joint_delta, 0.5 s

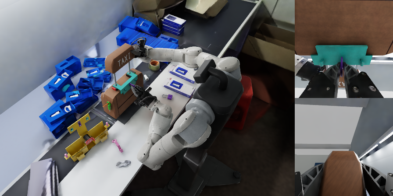R joints -23 -61 17 -44 112 -19 84, 545 -70 429, 4 77 64, 100 -3 -2, 60. L joints 61 -65 -12 -99 164 13 -72, 467 -4 240, 95 -4 30, 4 100 0, 4. Camera -124 705 1227, 36 -53 -77, -83 -56 0

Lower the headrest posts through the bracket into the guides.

R470478540529448510514460 L500501500500501501500496
